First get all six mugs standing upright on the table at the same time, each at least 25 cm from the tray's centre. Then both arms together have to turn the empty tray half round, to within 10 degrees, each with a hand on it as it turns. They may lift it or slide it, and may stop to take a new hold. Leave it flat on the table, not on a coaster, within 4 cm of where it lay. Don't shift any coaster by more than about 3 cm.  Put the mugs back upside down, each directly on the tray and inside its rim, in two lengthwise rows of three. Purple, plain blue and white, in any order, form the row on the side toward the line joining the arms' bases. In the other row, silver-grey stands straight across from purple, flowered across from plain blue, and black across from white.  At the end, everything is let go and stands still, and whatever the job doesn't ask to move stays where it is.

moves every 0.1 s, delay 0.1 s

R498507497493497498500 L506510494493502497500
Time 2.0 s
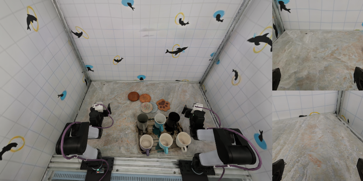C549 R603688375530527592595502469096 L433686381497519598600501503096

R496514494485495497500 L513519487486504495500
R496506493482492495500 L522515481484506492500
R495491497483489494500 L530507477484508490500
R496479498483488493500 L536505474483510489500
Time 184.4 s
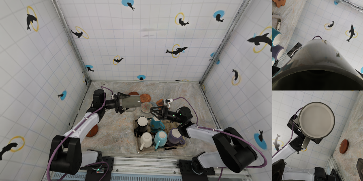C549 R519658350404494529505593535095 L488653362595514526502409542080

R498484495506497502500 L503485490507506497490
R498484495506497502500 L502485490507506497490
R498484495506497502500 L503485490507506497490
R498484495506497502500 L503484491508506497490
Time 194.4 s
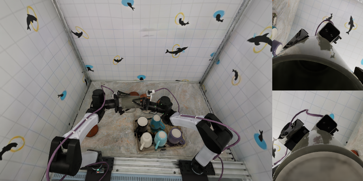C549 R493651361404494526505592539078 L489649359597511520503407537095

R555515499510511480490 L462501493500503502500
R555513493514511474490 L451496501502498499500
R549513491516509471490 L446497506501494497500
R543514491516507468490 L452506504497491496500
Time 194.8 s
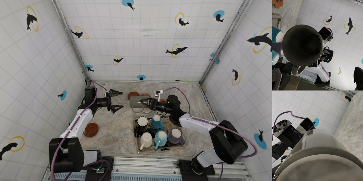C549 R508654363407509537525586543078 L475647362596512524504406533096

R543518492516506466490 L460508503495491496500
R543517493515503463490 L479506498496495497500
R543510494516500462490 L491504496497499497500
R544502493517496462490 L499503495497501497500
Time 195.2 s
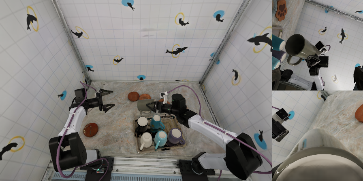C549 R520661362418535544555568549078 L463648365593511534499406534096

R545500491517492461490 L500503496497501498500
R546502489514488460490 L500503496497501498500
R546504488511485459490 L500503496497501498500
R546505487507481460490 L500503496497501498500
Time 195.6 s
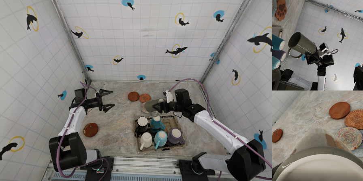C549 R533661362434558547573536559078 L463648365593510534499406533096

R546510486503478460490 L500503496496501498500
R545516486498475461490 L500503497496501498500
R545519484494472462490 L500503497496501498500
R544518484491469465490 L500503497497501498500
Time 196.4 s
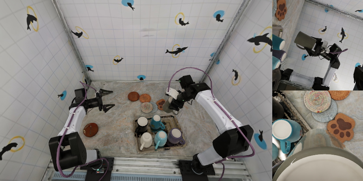C549 R557665366470591527547490588078 L463648365594510534499406533096

R515560475486480487490 L500503497496500498500
R506565464486487492490 L500503496496500498500
R500564463487492496490 L500504496497501498500
R497548471492495498490 L500504496497501498500
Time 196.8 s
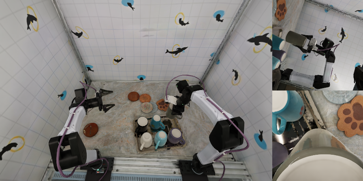C549 R562682362479597512530494595078 L463648365594510534499406533096

R494533478495496500490 L500504496497501498500
R494521483497497501490 L500503496496500498500
R496517484497499501490 L500503496496500497500
R497516481496499501490 L500503497496500498500
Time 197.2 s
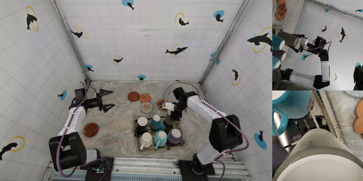C549 R560693359480598509527496596078 L463648365594510534499406533096

R498517479495499501490 L500503497497500498500
R499516477493500500490 L500504496497500498500
R499516475493500500490 L500504496497501498500
R499512477493500500490 L500504496497501498500
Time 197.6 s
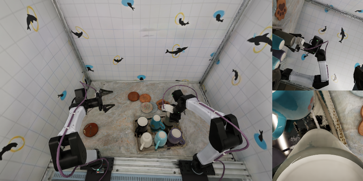C549 R560698358480597510526495597078 L463648365594510534498406534096

R500509478493500500490 L500504496497500498500
R504504480493501498490 L500503497497500498500
R506504482493501497490 L499503498497500498500
R506504482493501497490 L499503497
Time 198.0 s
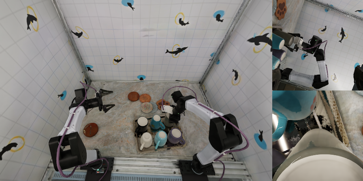C549 R559699357480598510525496597078 L463648364594510533498406534096

R506504482493501497490 L500503497
R506504481493501497490 L500503497
R505504481493501497490 L500503497
R505503482493501497490 L500503497
R505503483493501498490 L500503497
R505503483493501498490 L500503497
R505503483493501498490 L500503497
R505503483493501497490 L500503497
R505503483493501497490 L500503497
R505503483493501498490 L500504498
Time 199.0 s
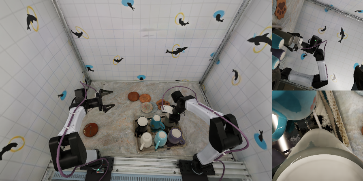C549 R559699357480598510525496597078 L463648364594510533497406535096

R505503483493501498490 L500503498
R505503483493501498490
R505503483494501498490
R505503483493501497490
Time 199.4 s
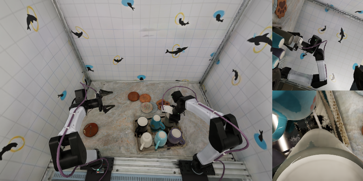C549 R559699357480598510525496597078 L463649364594510533497407537096

R505500480495501498490
R505497477496501498490
R505499475496501498490
R505501474496501499490
R503501477496501500490
R502501480496501500490
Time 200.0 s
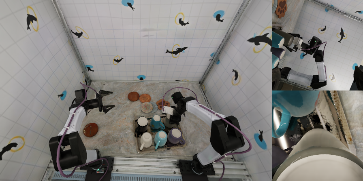C549 R560699355482598510526495597078 L462649364594510533497407537096

R501501484496500500490
R501501485496500500490
R501501485496500500490
R501501485496500500490
R501501485496500501490
R501501485496500500490
R501501485496500500490
R501501485496500500490
R501501485496500501490
R501501485496500501490
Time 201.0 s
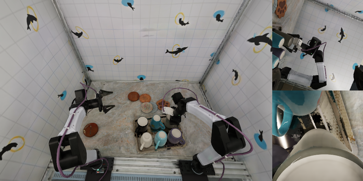C549 R560699354482598510526494596078 L463649364594510533497407537096

R501501486496500500490
R501501487496500500490
R501501487496500500490
R501501487496500501490
R501501487496500501490
R501501487496500500490
R501501487496500500490
R501501487496500501490
R501501487496500501490
R501501487496500501490
R501501487496500501490
R501501488496500501519
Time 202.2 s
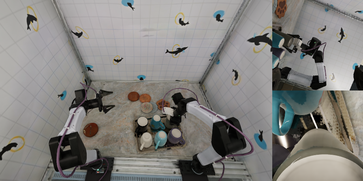C549 R560699353483598510526494596078 L463649364594510533497407537096

R500501489496500500519
R500501491496500500517
R499502492496500501500
R499502492497500501500
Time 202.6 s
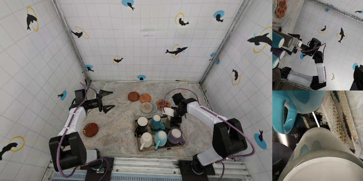C549 R561699352483598510526495596095 L463649364594510533497407537096

R499502493497500501500
R499502493497500501500
R499503493496500500500
R503490485493499499500
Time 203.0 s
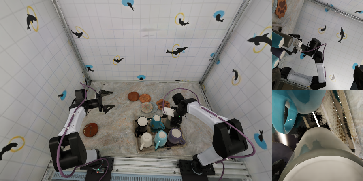C549 R561698352482598510526495596095 L463649364594510533497407537096

R507477478490499498500
R512453482492497499500
R515435490496495500500
R532436489497494501500
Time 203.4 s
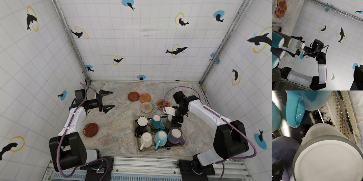C549 R562690350484598507525497597095 L463649364594510533497407537096

R548446485497495501500
R559466478494497501500
R557476476494496501500
R546484479495496502500
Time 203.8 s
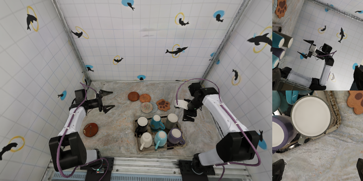C549 R578673350484598511528494596095 L463649364594510533497407537096

R536486484497497503500
R518490489498496504500
R505493492499495504500
R496495494499495504500
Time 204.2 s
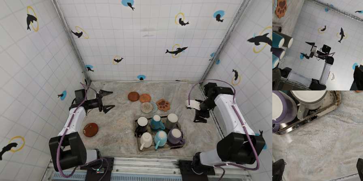C549 R591670347485598509530495595095 L463649364594510533497407537096

R495496495499496503500
R495496496499497503500
R495497496498497503500
R496497496498498503500
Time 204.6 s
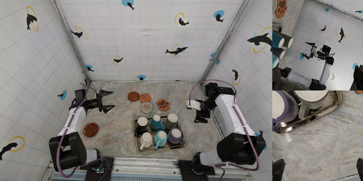C549 R591670346485598509528495596095 L463649364594510533497407537096

R496497496498498503500
R496497497498498503500
R496497497498498503500
R496497497499498503500
R496497497499498503500
R496497497499498503500
R496497497499498503500
R496497497499498503500
R496497497499498503500
R497497498
R498498499
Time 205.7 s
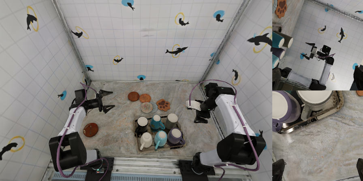C549 R590669345483598509526496596096 L463649364594510533497407537096

hold
hold
hold
hold
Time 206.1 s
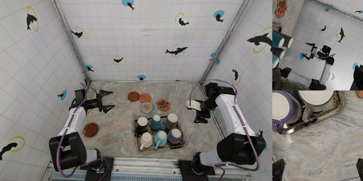C549 R590669345482598508525496597096 L463649364594510533497407537096

hold
hold
hold
hold
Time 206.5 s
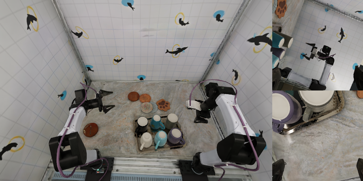C549 R590669345481598508525496597096 L463649364594510533497407537096

hold
hold
hold
hold
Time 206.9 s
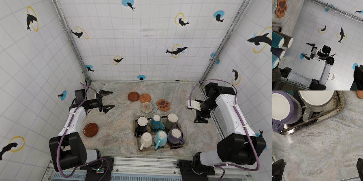C549 R590669345481598508525496597096 L463649364594510533497407537096

hold
hold
hold
hold
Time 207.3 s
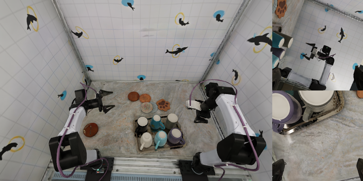C549 R590668345481598508526496597096 L463649364594510533497407537096

done
